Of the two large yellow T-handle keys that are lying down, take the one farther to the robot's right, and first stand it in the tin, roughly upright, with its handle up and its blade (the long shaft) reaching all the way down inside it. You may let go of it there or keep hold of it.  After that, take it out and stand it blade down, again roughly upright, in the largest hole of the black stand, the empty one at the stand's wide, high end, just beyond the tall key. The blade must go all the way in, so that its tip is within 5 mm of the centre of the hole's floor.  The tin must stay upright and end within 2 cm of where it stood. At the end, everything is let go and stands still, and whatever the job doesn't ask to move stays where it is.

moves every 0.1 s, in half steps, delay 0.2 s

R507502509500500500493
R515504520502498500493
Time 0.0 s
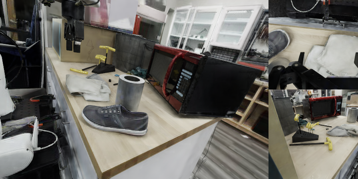C522 R441529376504599489437511577088e331446332

R533510546502498500487
R551514571504496499493
R572520607506496501487
R588526630507496503492
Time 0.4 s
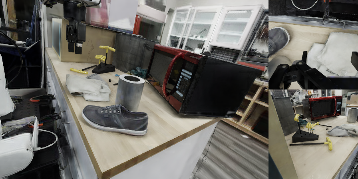C522 R445529379506599490436512576073e335443334

R603530648507494505487
R613536659507494505493
R617538663507494505487
R619540664505496505492
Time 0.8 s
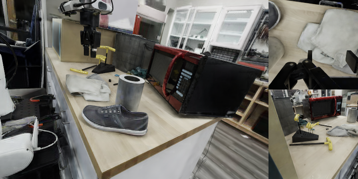C522 R457532398507600495432509573058e352435342

R621540664507496505487
R622540666507496503493
R622540666507494503488
R622540666509494503493
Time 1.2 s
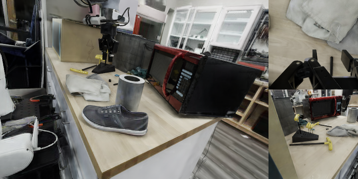C522 R473537420507600499430506571042e374431357

R619544664509492503495
R621548662509492503500
R616558657507492503500
R613566651507492503500
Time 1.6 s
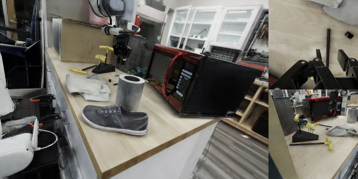C522 R488542442507600503428503569036e393435373

R599570633505492503500
R586568615505494503500
R564556588503496504500
R546540566
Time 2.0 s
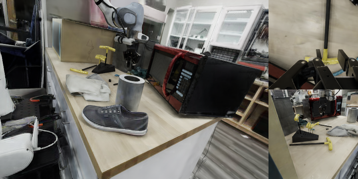C522 R503551461507600505426502568036e407445387

R526522541
R512508525
R500500512
R495496507
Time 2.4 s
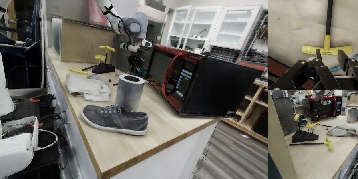C522 R509557468507600506426502567036e414452393

R493498505
R491500505
R492500503
R494502503
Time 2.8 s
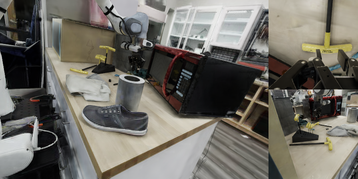C522 R509556468506600506426501567036e415453394

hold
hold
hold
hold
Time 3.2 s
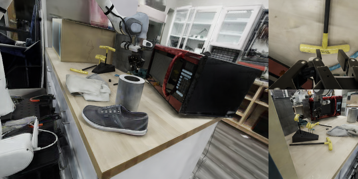C522 R508557469505600506426500567036e415453394

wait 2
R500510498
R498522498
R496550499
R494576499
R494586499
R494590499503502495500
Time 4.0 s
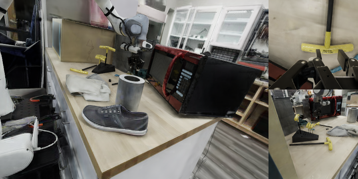C522 R508561469504600505425500567036e416455395

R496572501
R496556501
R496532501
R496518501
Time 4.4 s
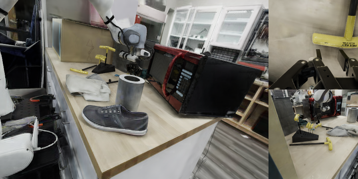C522 R508573469504600505426500567036e419458397

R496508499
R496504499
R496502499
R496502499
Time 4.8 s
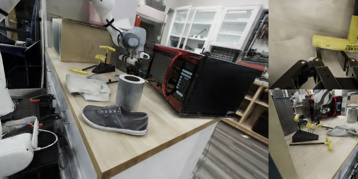C522 R508575469504600505426500567036e419459398

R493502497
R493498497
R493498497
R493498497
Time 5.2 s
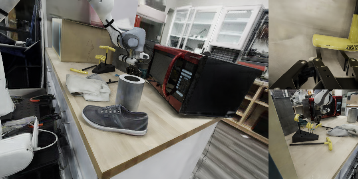C522 R508576469506600506426500567036e419459398

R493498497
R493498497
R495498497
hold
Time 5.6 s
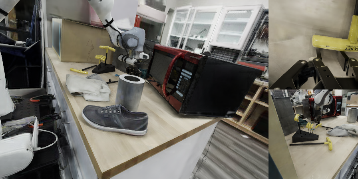C522 R507576469506600507426500567036e419459398

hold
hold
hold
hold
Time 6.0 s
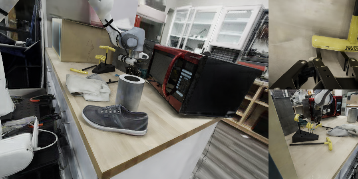C522 R507576469506600506426500567036e419458398

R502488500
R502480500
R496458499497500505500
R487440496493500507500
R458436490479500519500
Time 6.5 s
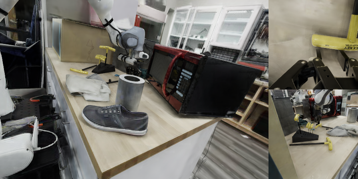C522 R507574469506600507426500567036e418457397

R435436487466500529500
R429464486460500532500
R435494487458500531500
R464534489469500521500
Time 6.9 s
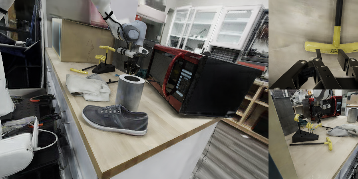C522 R497565466492600496427497568036e416456397

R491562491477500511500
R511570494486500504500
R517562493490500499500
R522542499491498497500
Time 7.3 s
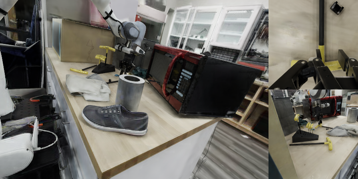C522 R489570464482597485427497568036e417458400

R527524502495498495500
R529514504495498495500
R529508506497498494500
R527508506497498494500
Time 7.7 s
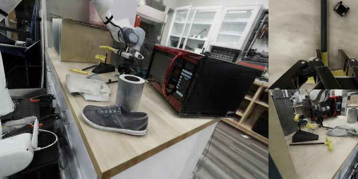C522 R488574464480597484427497569036e418461401

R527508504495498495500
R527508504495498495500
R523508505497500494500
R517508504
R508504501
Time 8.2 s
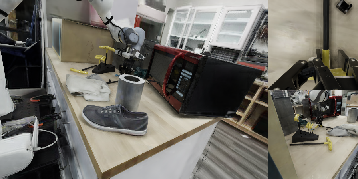C522 R490575464483597483427499568036e419462402

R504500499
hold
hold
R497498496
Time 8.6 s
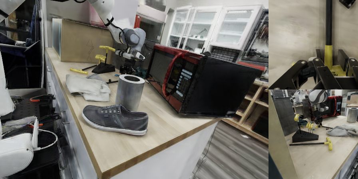C522 R492576465483597482427500568036e420463402

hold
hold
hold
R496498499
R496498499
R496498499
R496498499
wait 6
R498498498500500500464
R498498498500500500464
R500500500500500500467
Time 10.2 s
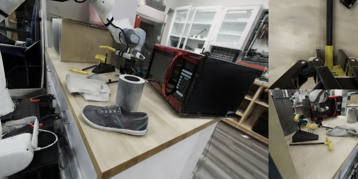C522 R492575464483597482427500568033e419463402

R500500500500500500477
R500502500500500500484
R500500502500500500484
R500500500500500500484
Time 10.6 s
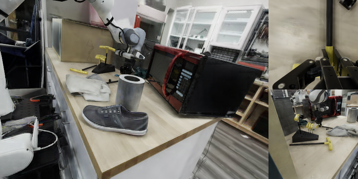C522 R492575464483597482427500568016e419462402

R500500500
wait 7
R500494500
R500488502
R501468496499504494490
R503448491501506490490
R503416477501514478490
R503390463500518470490
R500366443500526458490
R495350428501530451490
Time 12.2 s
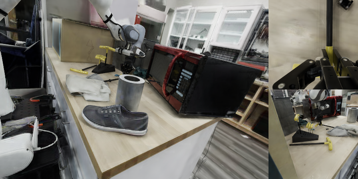C522 R493567463490598483431506572016e414456399

R492340416500534445490
R486338409502536443490
R486338409503536441490
R487340411503536439490
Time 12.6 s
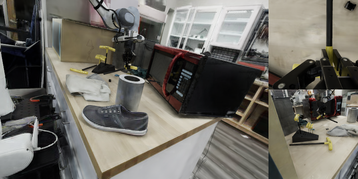C522 R496545453514597481448523582016e401443388

R491344410503536439490
R493346410503538439490
R498356403505538437490
R500364393502540435490
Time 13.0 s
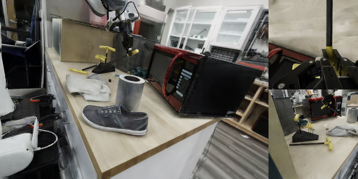C522 R495522440539589477474535590016e387433373

R500380379502544431490
R499390369499546427490
R501404358499548425490
R504412350499548423490
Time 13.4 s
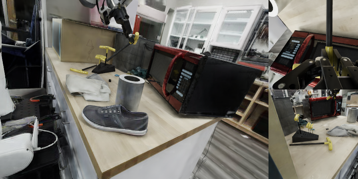C522 R496505424560573467507537593016e377430359

R507424341500548421490
R508432335500548419490
R508442333498546421490
R508450335497546424490
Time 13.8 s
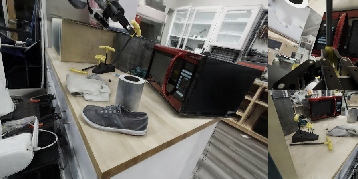C522 R497497401572548450542527587016e369430352

R509456355496540432490
R510458375497536440490
R509458412497526454490
R511458438497520464490
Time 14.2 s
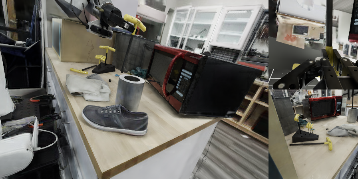C522 R497496377571524434566509575016e366431350

R511460468494512477490
R514460486493506483490
R514460498492504489490
R514460502493504491490
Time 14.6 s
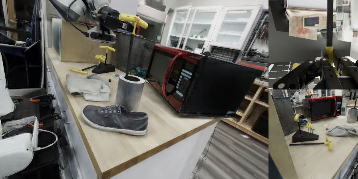C522 R496496369569517430571500570016e365431350

R514460502493504491490
R514462502493504491490
R517466504493502493490
R515476504495502497490
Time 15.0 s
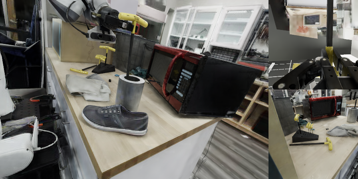C522 R496494369569515429572499570016e365431350

R513488504
R509496503
R504500501
hold
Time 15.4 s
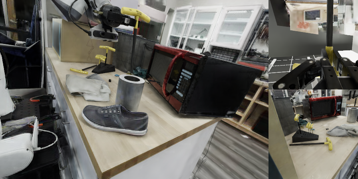C522 R498490369569512428572498569016e366431352

hold
hold
hold
hold
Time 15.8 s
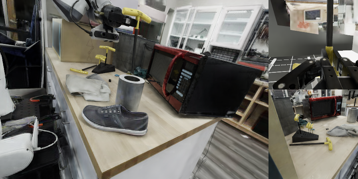C522 R499491369569512428572499569016e367430353

hold
hold
hold
hold
hold
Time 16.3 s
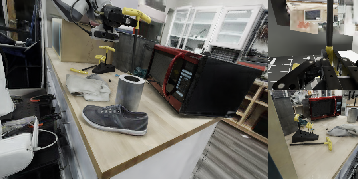C522 R499491369569512428572500569016e366430352

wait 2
R498502498
R498504498
R498504498
R498504498
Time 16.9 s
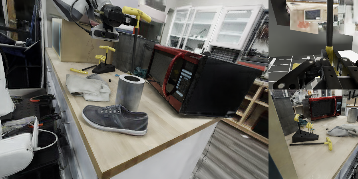C522 R499490369569512428572499569016e366430352

R498520498
R498534498
R500568498
R504600497
R510626499
R516642500
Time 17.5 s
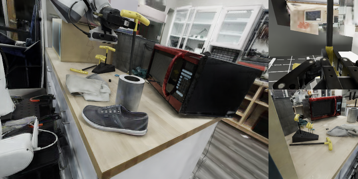C522 R497496368568512428573501569016e368430354

R519638503502498498490
R521630503
R519616505
R517604506
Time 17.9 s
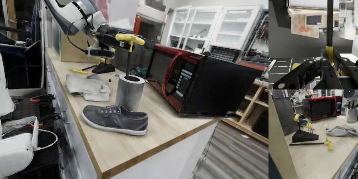C522 R497515368568513428573502569016e377430360

R517588504
R517576506
R517558506
R517548506
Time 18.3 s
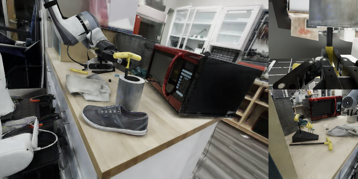C522 R497528368568513428572503569016e385432367

R517534506
R517526506
R515520504
R515514504
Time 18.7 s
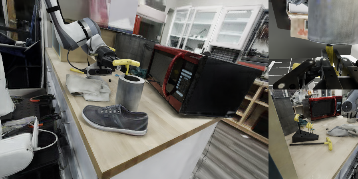C522 R497532368568512428572503569016e389433370

R515512504
R515512504
R515512504
R513510504
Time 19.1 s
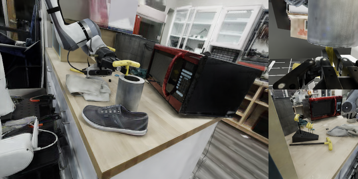C522 R497533368568512428572502569016e389433371

R510508502
R508504501
R504502499
hold
